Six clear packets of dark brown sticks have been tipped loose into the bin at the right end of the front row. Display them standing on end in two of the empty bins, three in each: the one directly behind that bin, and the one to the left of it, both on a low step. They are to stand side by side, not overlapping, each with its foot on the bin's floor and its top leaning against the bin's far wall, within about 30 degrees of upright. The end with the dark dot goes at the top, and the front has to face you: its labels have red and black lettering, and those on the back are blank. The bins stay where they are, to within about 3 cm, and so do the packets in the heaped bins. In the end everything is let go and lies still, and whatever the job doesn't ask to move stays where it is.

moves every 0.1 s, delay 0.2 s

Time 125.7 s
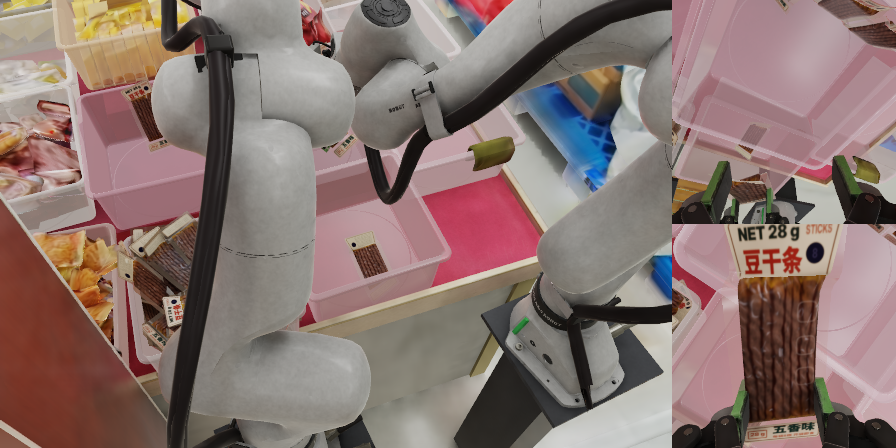C554 R502707458477595523557493582052e599593379 L477685492523596486560497580083e483616383

R472493541511501506490 L491489495493492501500
R476495534508501505490 L491491496494493501500
R478496530507501504490 L491493497495493501500
R479496526506501504490 L491495498495494502500
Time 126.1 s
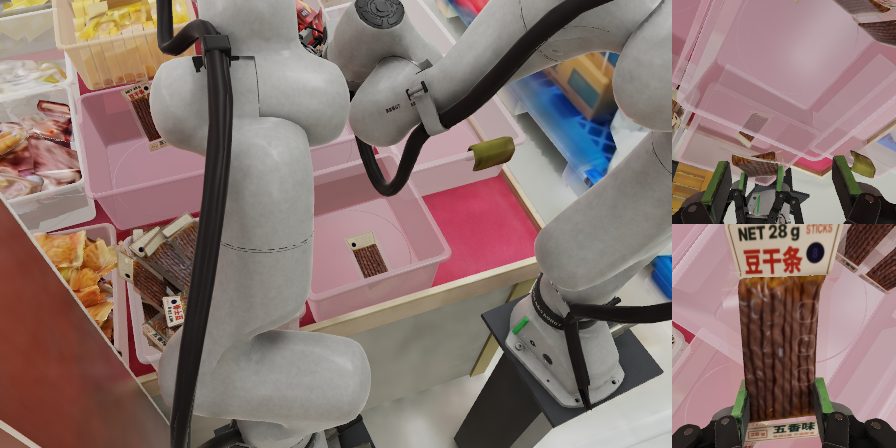C554 R496705469472590533557488581052e595594386 L476682490525595482556501583083e481618385

R480495524506501504490 L492495498496494502500
R481495521506501504490 L493496498496495502500
R483496518505501504490 L493496498497495502500
R486496514504501503490 L493497498497495502500
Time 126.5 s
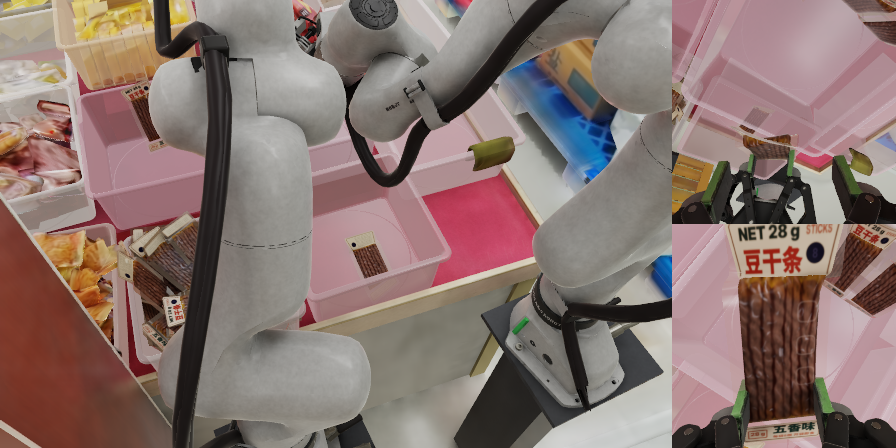C554 R492704475470588537558485580052e593595391 L476681490526595481555502584083e481619386

R487496511503501503490 L493496498497495502500
R488496511503501503490 L493496498497496502500
R488495511503500503490 L492496498497496502500
R488496511503500503490 L492496498497495502500
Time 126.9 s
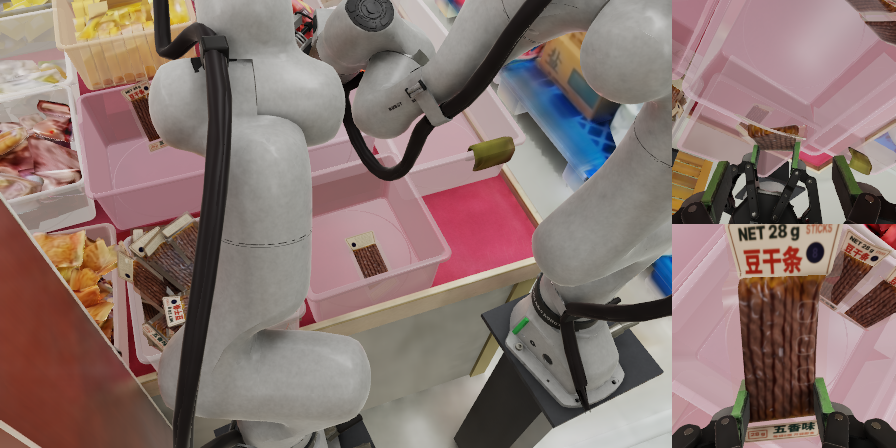C554 R490704479469586540558484580052e591595394 L476681490526594480554503584083e480620387

R490496509503500502490 L493497498497495502500
R491497507502501502490 L493497498497496502500
R493497505 L493498498498496502500
R494497504 L493498498498496502500
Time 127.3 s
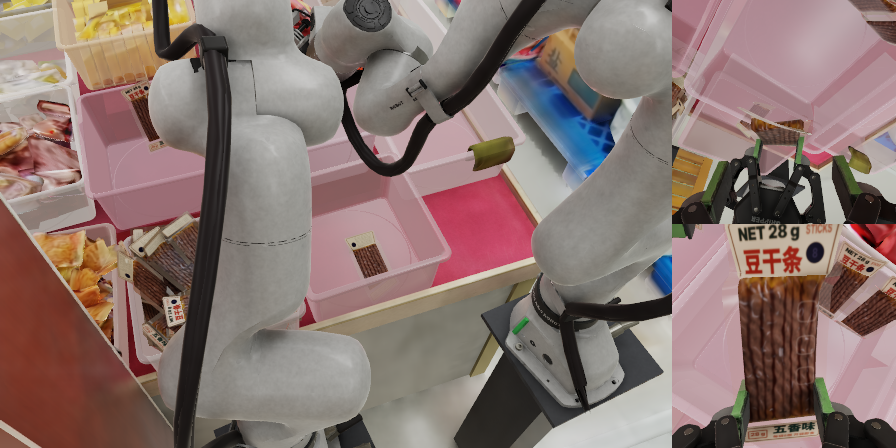C554 R488703480468585541558483579052e591596396 L476680490527594479553504585083e480621387

R495497503 L494498498498497502500
R495496503 L496499499
R496497503 L498500500
R497498501 L499500500
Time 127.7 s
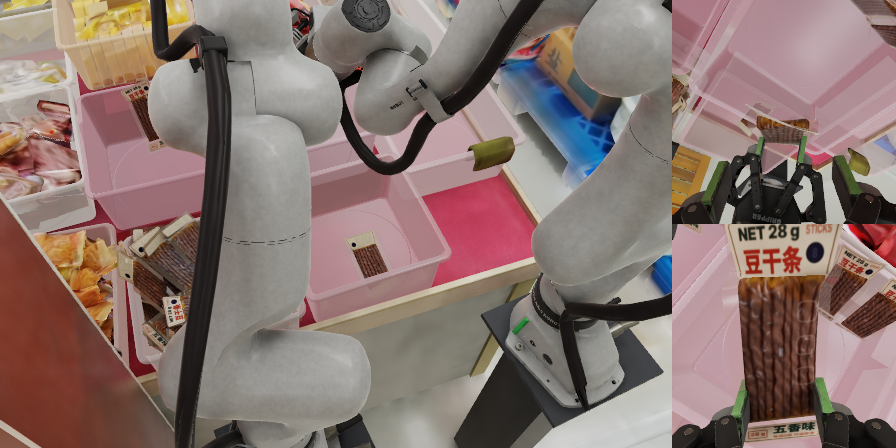C554 R488703481468585542559483579052e591596396 L474680489526594478551506586083e480621388

R498500500
hold
hold
hold
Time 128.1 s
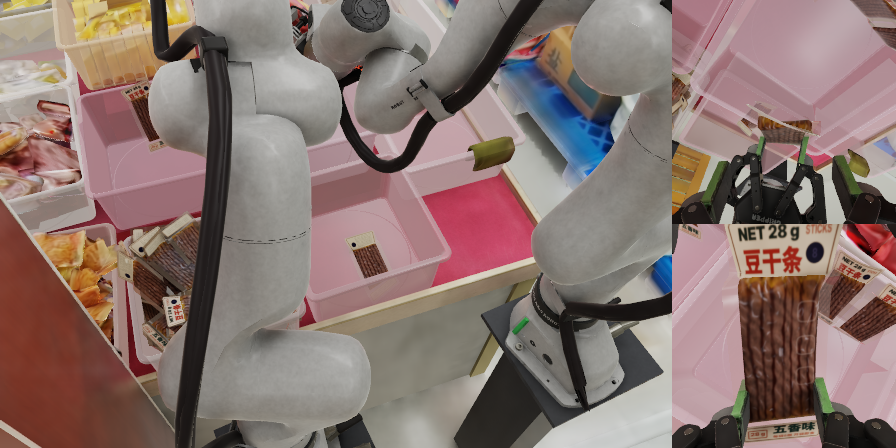C554 R487703481467584543559483579052e590596397 L474680489526594478550506586083e480622388

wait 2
L500505498
L502510497
L504521495
L507530493
L509538492500501500500
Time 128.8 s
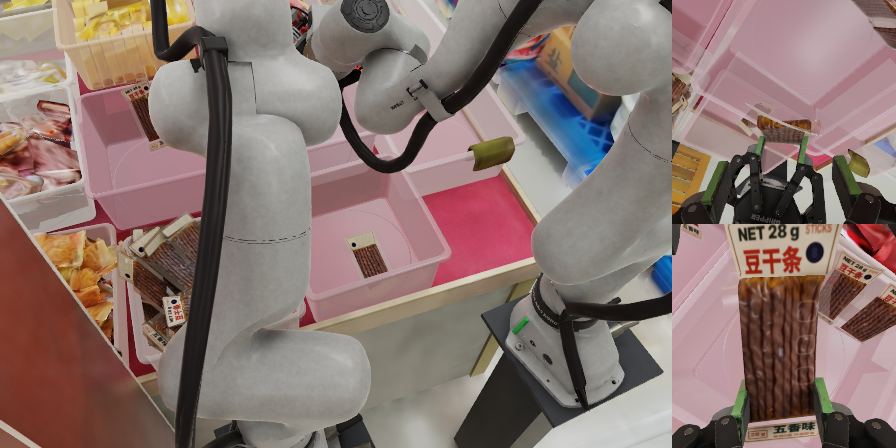C554 R487703481467584542559484579052e590596397 L474681489526594477550507586083e480622388

L511540489
L510534488
L508527488
L506517488502502499500
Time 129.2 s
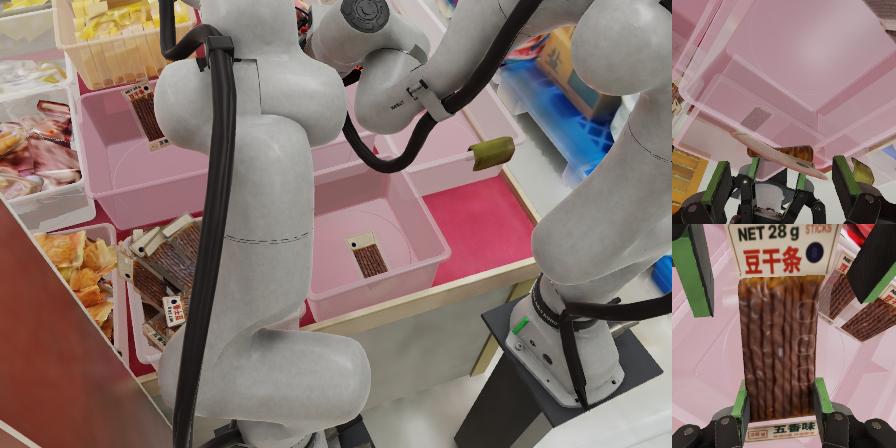C554 R487703481467584542559484579052e590596397 L477694488526593475549509587083e482622388

L504510489503502499500
L503505491503503499500
L503502492503503500500
L503501494503503500460
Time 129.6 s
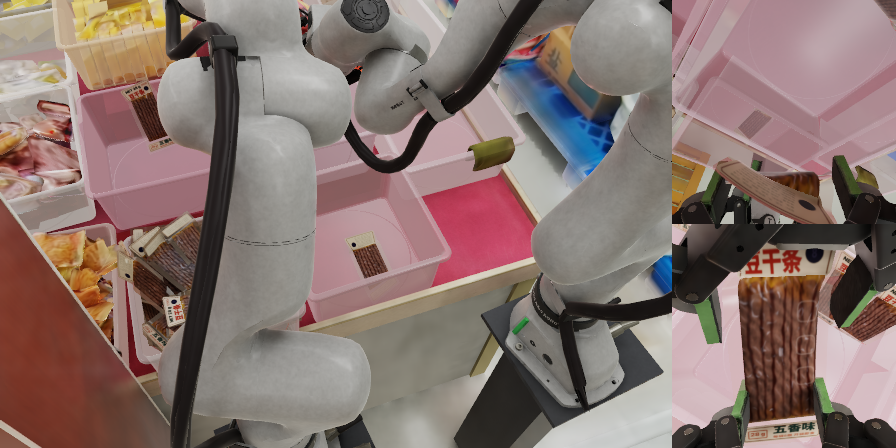C554 R487703481467584542559484579052e590596397 L478697487526593475549509587083e483621387

L503501495503502500460
L503501495503502500460
L502502495503502500460
L502502493502502499460
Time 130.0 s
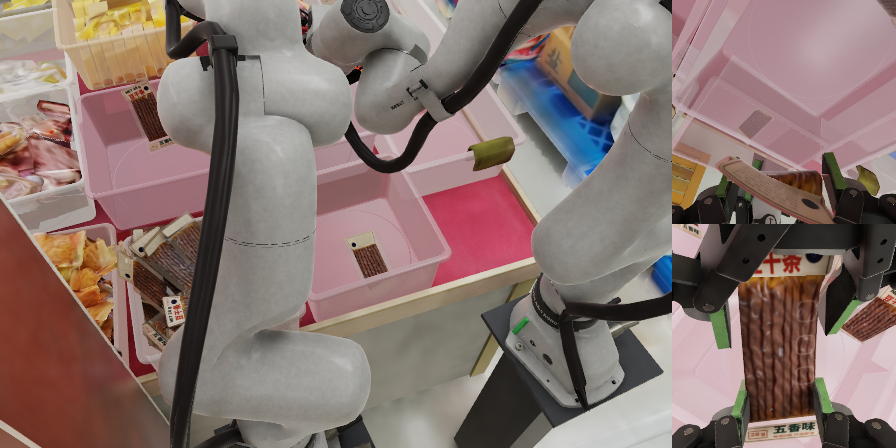C554 R487703481467584543559483579052e590596397 L478697487526594476550508586057e483619386

L502503493501501499460
L502504494500501499460
L502504494499501499460
L503504496499500499460
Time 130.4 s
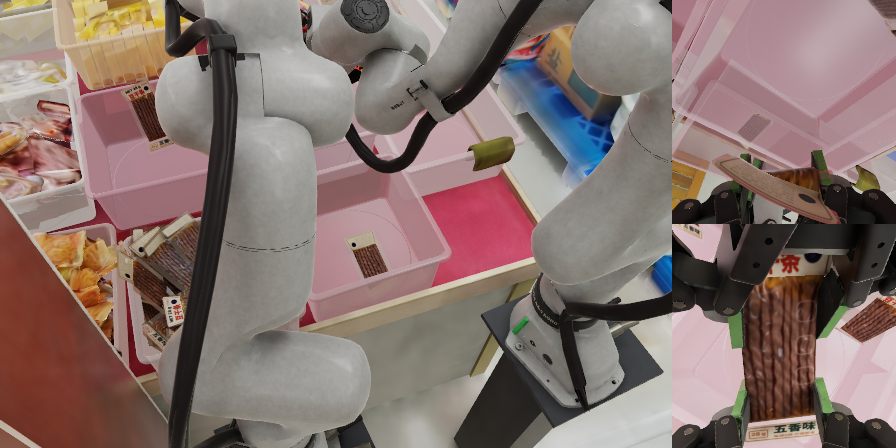C554 R487703481467584543559483579052e590596397 L478696486525594478551506586052e483618385

R500498502 L503503497
R500497502 L502502498
R499496503 L502501498
R499496503 L502501498
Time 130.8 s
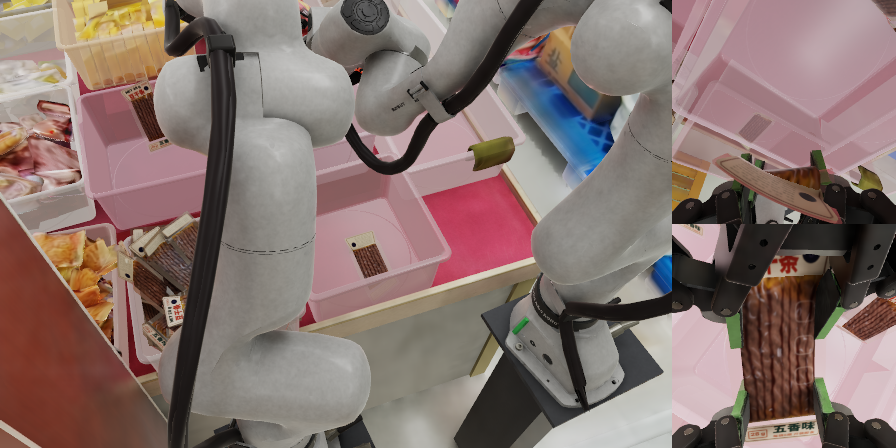C554 R487704480467585542559483579052e590596397 L478697486525594478551506586051e483617384

R499496503501500501518 L502501499
R499496503501500501518 L502501499
R501491500501500501518 L502501499
R504488497500500500511
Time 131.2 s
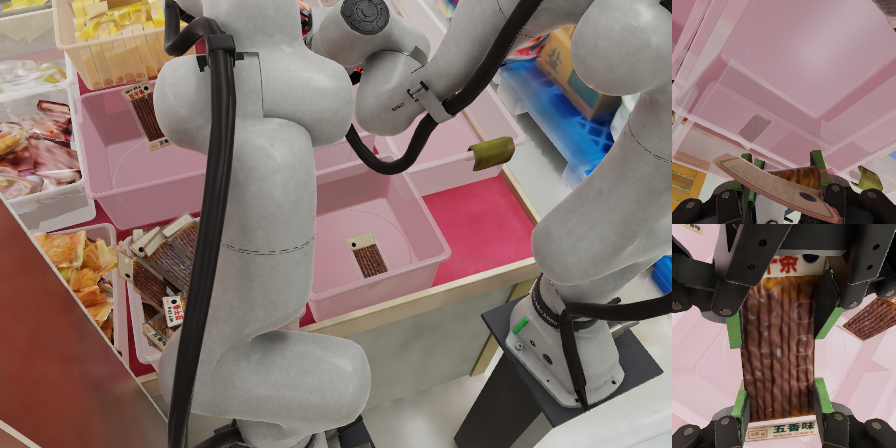C554 R487703481466584543559483579063e591596396 L479698485525594478551506586051e483617384

R511490486498501499500 L495496505501500500490
R516492476497501497500 L491492510503501502490
R524503463494504495506 L480491514507504504490
R529513453492506493506 L470489518510506506490
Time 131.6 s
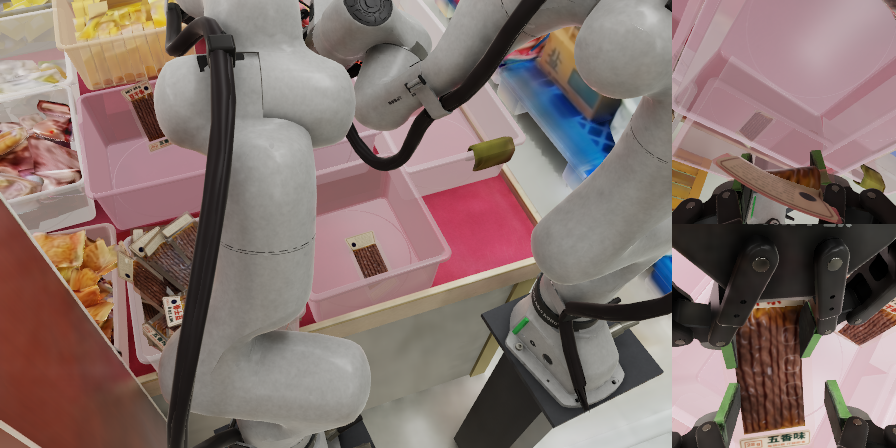C554 R488698481465584543562486577071e592595393 L479698485526594478552506585051e483616383

R527517455492505493505 L469490517510506506490
R527524456492506492500 L462491513510506507490
R528530457491508492500 L457493510511507509490
R528536455489509492500 L452494507512508510490
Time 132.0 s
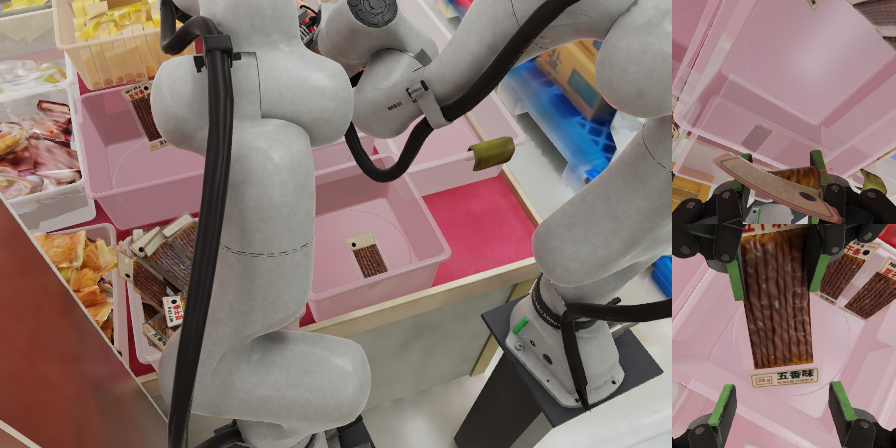C554 R493701471471588539566489574076e594594387 L471695489520597485557501582051e482615382

R522529463491507494500 L463495504509506507490
R522529463491507494500 L461495500509507507490
R523529462491509493500 L456495498510508508490
R525533458490510492500 L449495497512509510490
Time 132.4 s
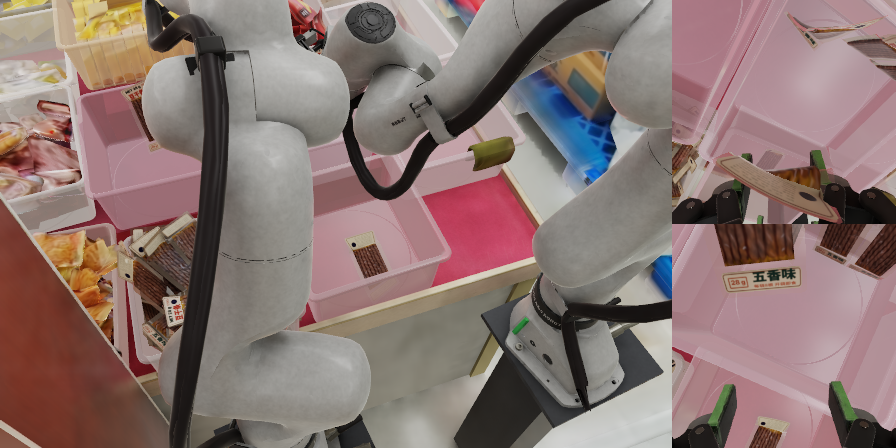C554 R497708464477591534571492570076e595594385 L462694490514599492562498579051e481612379

R521526465493507493500 L461495497509506508490
R521526465493507493500 L460495495509506508490
R523527464492508493500 L457496496510508509490
R525530460491510492500 L450497496511509510490
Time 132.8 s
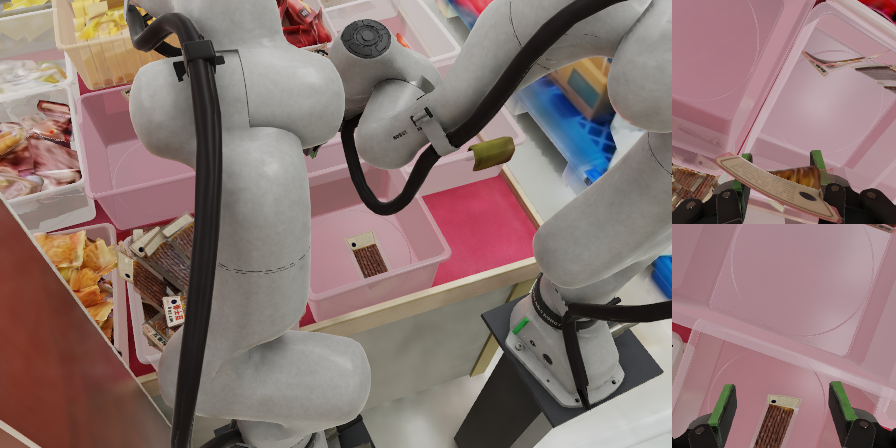C554 R501715457483594529576494564076e594594384 L450694489506600500567496574051e480609374

R526532458491510492500 L447501495511509511490
R525533457492510492500 L446504494511509512490
R525533458492510492500 L448507495511509512490
R524533460492509492500 L450511495511509512490
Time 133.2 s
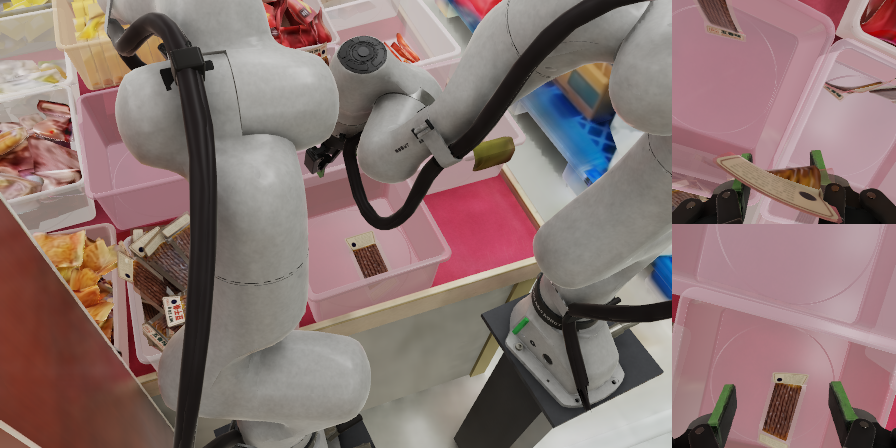C554 R506723449491597524582494557076e594594383 L436695488497599511574495567051e478606370

R523532461491509491500 L451514495510509512490
R523533461491509491500 L451516495510509513490
R517526469493507493500 L464510497507507510490
R517525470493506493500 L464510497507507510490
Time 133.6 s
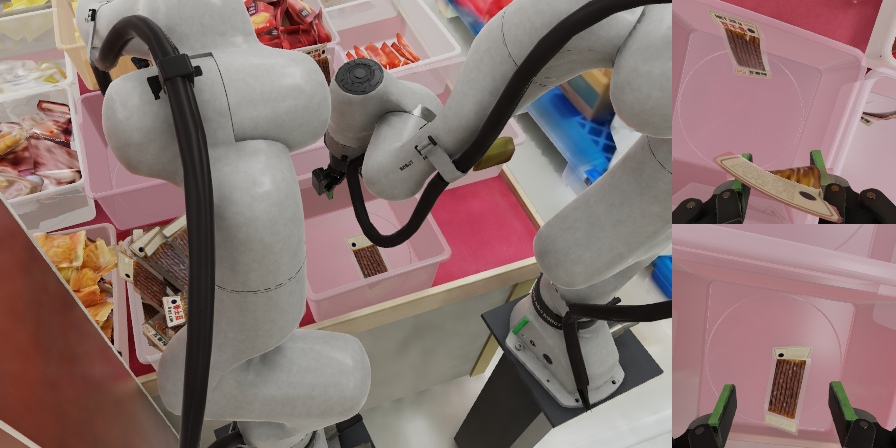C554 R512731440499598518587492548076e593594384 L422701486486597522581498559051e476604367

R518525469493507493500 L461510499508507511490
R520528466493508492500 L454513499509508513490
R517523470494506493500 L462509498507506510490
R516522471494505493500 L460512500506505510490
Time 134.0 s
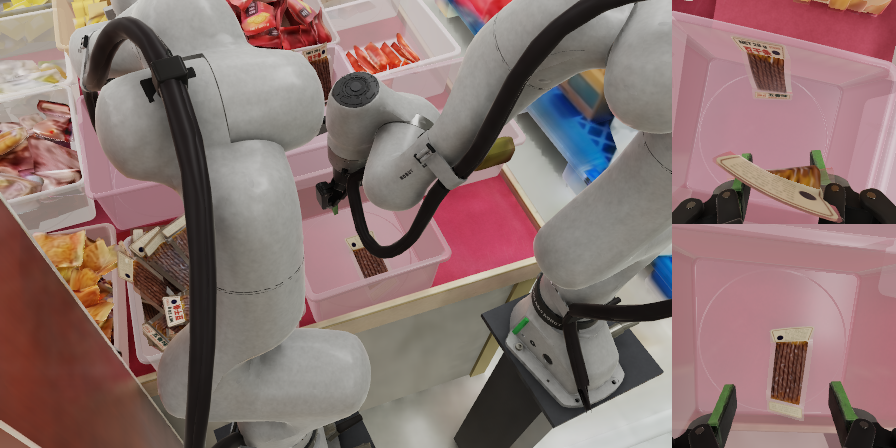C554 R515735435503599515590491543076e592594385 L414705485481593530585501553051e475604366

R516521473495504493500 L458515503507506511490
R517521473495505493500 L454519506507507513490
R518521472495505493500 L453525510507506512490
R518521473495504492500 L455529515506505510490
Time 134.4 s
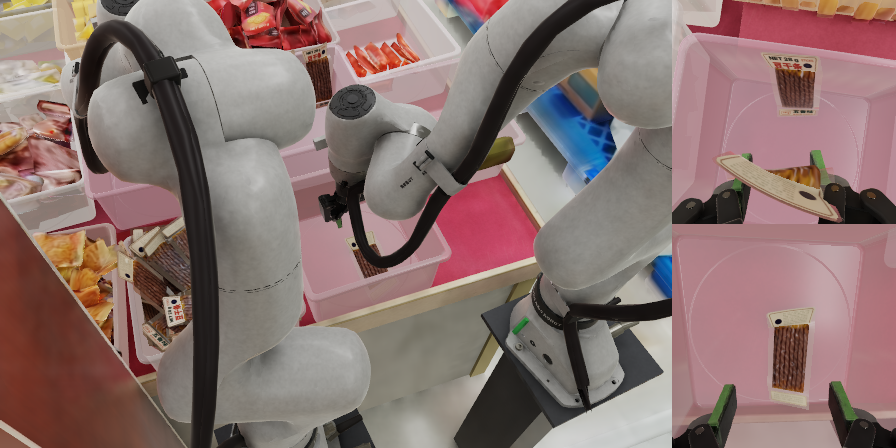C554 R517739430506599511592490538076e590595387 L404710483474589537588506548051e472606368

R517519475495503493500 L461526518505504508490
R515516478496502493500 L466525523504502505490
R513513481497502494500 L471521527503501504490
R513511483497501494500 L473517530503500503490
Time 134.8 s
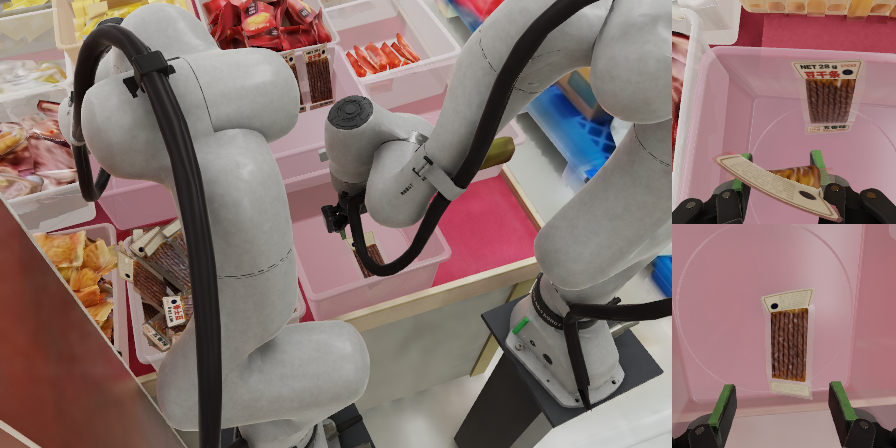C554 R519743426509599508593489534076e589595389 L395719483469586541589511544051e468610373

R512510485498500495500 L476513529503500503490
R512509486498500495500 L478511527503500502490
R512509486498500495500 L480510525503500502490
R512509486498500495500 L481508522
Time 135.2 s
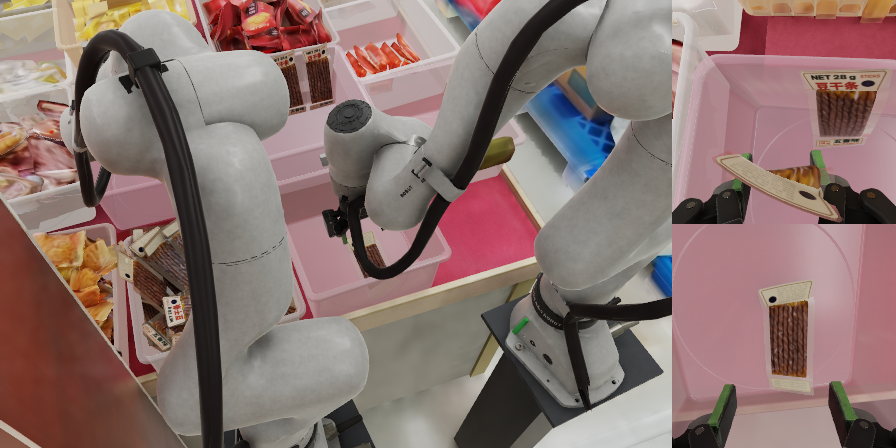C554 R519744425510599506594488533076e588596390 L391724487468585542589512544051e465614378

R512509486498500495500 L482507521
R512508486498500495500 L483507520
R512508486498499495500 L484504518
R512508486498499495500 L484505518
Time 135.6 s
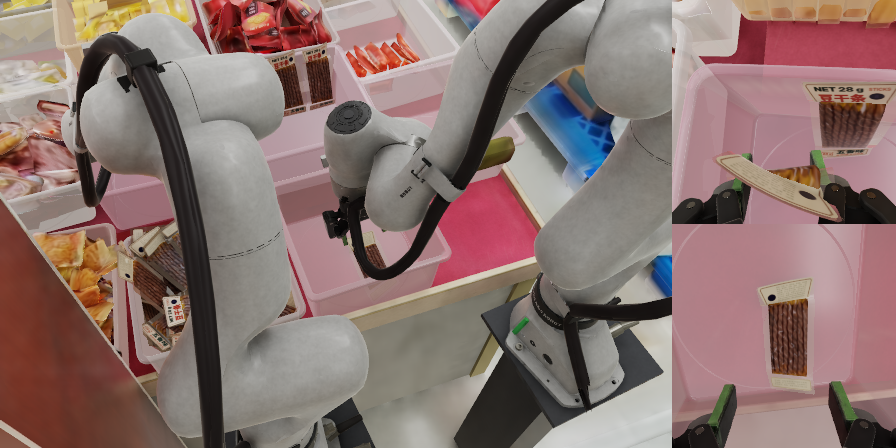C554 R520745425511599506594488532076e588596391 L390727489468585542589512544051e464617380

R512508486498499495500 L484505518
R512508486498499495500 L485504516
R512508486498499495500 L485503515
R511507487499499495500 L486501514
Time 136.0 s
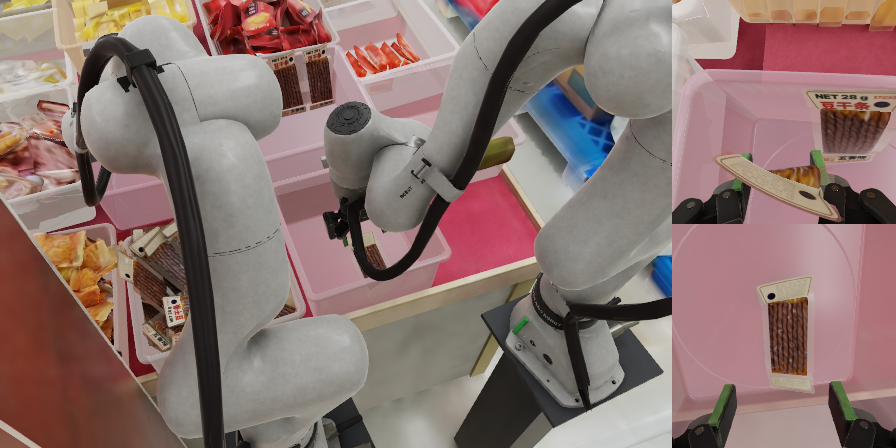C554 R520745424511599505594488532076e587596391 L389728491468585542589512544051e463618382

R509506489499500496500 L487500513
R506503494 L487499513
R503501498 L487499512
L489500511
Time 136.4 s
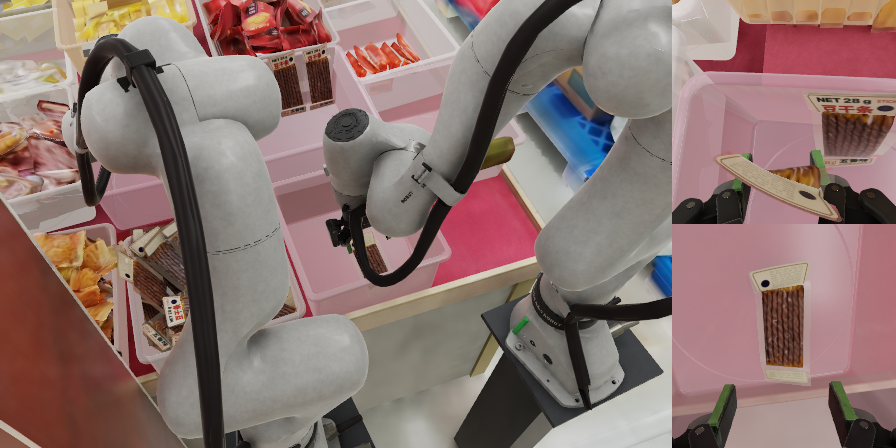C554 R522747421515599504593485532076e587596391 L388728491468584543589512544051e462620382

L492501508
L496501506
L499500503
hold
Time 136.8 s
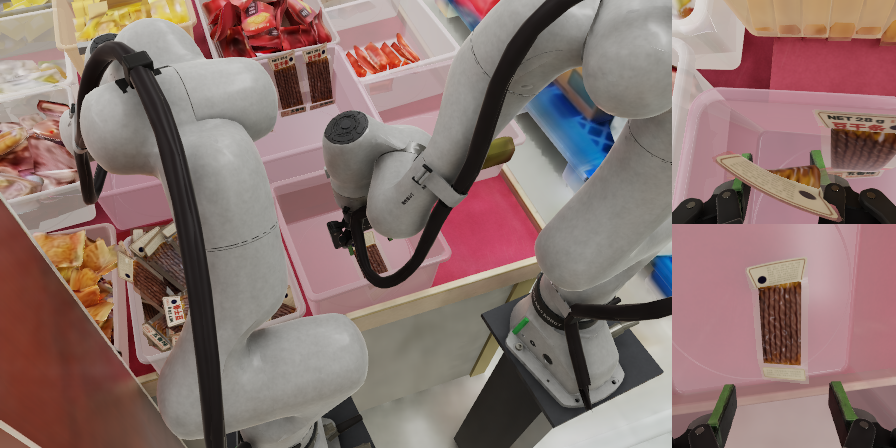C554 R523747421515599504593484532076e587596391 L385729494467583544589512544051e461621384

L501498499
L501498498
L501498498
L501499498
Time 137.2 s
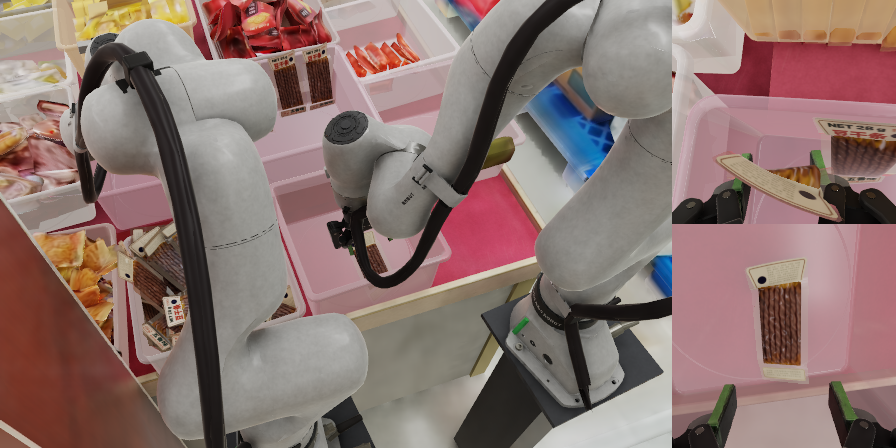C554 R523747421515599504593484532076e587596391 L385728495466583544589512544051e461622384

L501499498
L501499497
L501499498
L501499498
L502499498
L502499498
L502499498
L502499497
L502500497
L502500497
L501500498
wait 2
